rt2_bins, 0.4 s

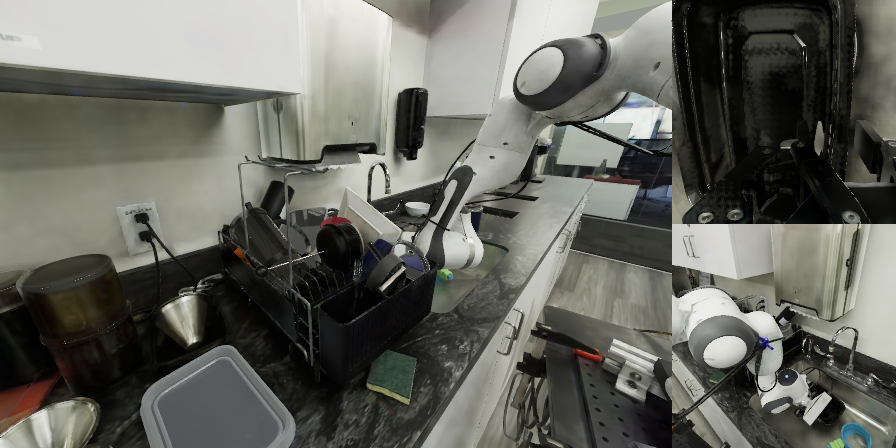R 558 -289 -107, 40 -14 -91, -86 30 -42, 38. Camera 305 480 402, 54 -77 -34, -82 -58 -1

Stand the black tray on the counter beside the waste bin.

0 128 128 128 128 128 128 153
